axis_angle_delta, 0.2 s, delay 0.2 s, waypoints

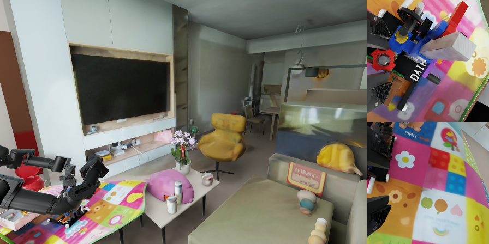R 515 -129 239, 35 38 -86, 27 -92 -29, 46. L 415 31 120, -35 -23 -91, -62 78 4, 38. Camera -243 -1218 1021, 89 39 -24, 41 -91 0

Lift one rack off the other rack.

right position: 0.1 -0.1 0.0; rotation: 0.73 -0.62 0.28 0.6; gripper: 4.7
left position: 0.2 0.0 1.5; rotation: -0.44 -0.82 0.37 0.6; gripper: 3.9
